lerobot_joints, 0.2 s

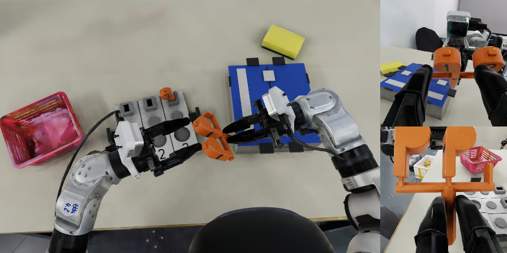R joints -60 -45 28 20 47 13 84, 285 -28 172, -20 97 -16, 98 20 -3, 14. L joints -23 41 5 -23 -55 26 -47, 272 50 215, 33 -93 14, -94 -33 7, 39. Camera 76 54 682, 41 -2 -91, -4 -100 0
{"right_j1.pos": -60.0, "right_j2.pos": -45.1, "right_j3.pos": 28.0, "right_j4.pos": 20.2, "right_j5.pos": 47.1, "right_j6.pos": 13.3, "right_j7.pos": 84.1, "right_grip.pos": 17, "left_j1.pos": -22.7, "left_j2.pos": 41.4, "left_j3.pos": 5.1, "left_j4.pos": -23.2, "left_j5.pos": -55.0, "left_j6.pos": 26.5, "left_j7.pos": -46.5, "left_grip.pos": 48}

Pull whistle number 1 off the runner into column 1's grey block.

{"right_j1.pos": -60.0, "right_j2.pos": -45.1, "right_j3.pos": 28.0, "right_j4.pos": 20.2, "right_j5.pos": 47.1, "right_j6.pos": 13.3, "right_j7.pos": 84.1, "right_grip.pos": 0, "left_j1.pos": -22.4, "left_j2.pos": 41.4, "left_j3.pos": 5.4, "left_j4.pos": -23.5, "left_j5.pos": -55.3, "left_j6.pos": 26.8, "left_j7.pos": -46.1, "left_grip.pos": 46}
